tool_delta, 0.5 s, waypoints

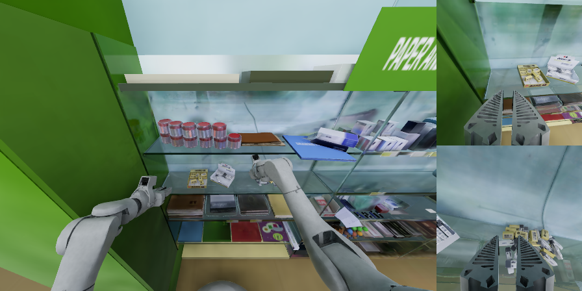R 250 576 629, 15 69 71, 96 -27 6, 51. L -280 540 461, 8 59 81, 100 0 -10, 25. Base. Camera 638, 0 50 87, 100 0 0

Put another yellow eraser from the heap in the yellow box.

R498530506508510509495 L500500500500500500501 B500500500
